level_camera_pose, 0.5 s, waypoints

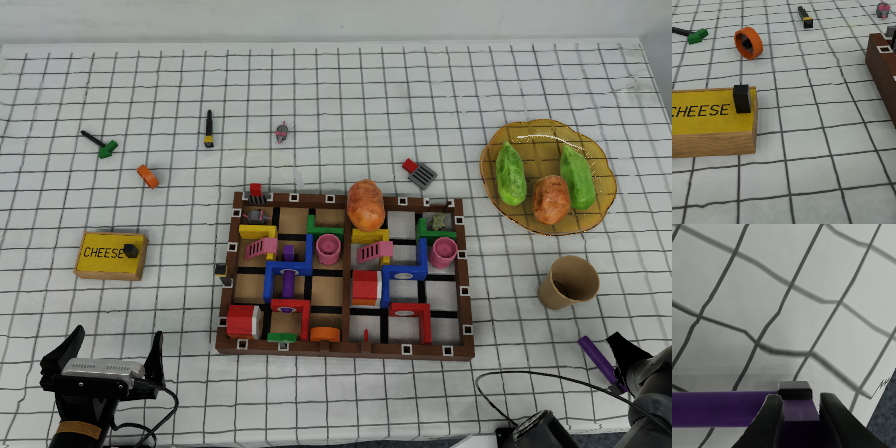R 458 785 113, 34 93 14, 50 -6 -86, 15. L -290 733 160, 4 37 93, 100 5 -7, 102. Camera 866, 2 91 42, 100 -2 0
R615696278534593514550494414015 L427683290504537593600505493102

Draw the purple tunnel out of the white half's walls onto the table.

R615701278534593514551494414000 L428683290
